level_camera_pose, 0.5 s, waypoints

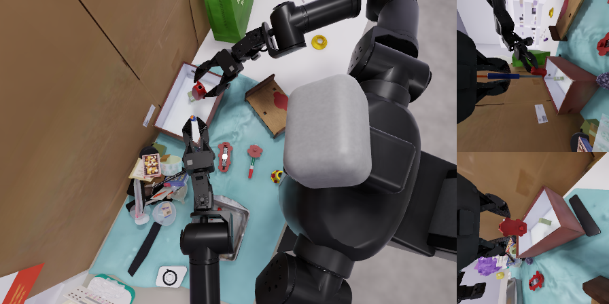R -96 873 380, -73 56 -39, 56 17 -81, 55. L -102 771 232, -16 23 96, -99 -2 -16, 16. Camera 1059, 0 98 18, 100 0 0
R476718345427556461556517419055 L474693308484523596401498484016

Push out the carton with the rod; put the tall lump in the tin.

R479717317437558448530456415014 L467699276479520596427562471000
